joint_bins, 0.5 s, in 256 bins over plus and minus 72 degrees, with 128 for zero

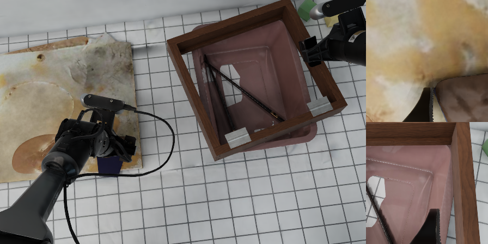R joints -5 101 -81 15 41 -24, 466 -303 188, 58 12 -81, 20 -98 0, 69. L joints -21 112 -68 0 36 1, 374 151 26, 20 -9 -98, -41 -91 0, 76. Camera 96 36 953, 31 -5 -95, -17 -99 0

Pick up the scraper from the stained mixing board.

128 128 128 128 128 128 174 128 121 161 132 68 122 184
